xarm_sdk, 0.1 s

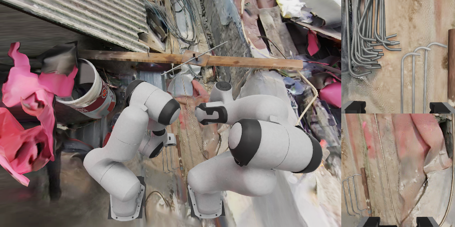R 339 -262 278, 0 0 -100, 0 -100 0, 34. L 271 34 38, 8 1 -100, 5 -100 0, 58. Camera -192 -11 1216, 51 -2 -86, -3 -100 1
right.set_servo_cartesian([338.7, -261.5, 277.9, 180.0, 0.0, -0.2])
right.set_gripper_position(372)
left.set_servo_cartesian([270.6, 33.6, 38.1, -179.8, -4.6, 3.0])
left.set_gripper_position(634)

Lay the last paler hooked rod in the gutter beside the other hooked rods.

finish()
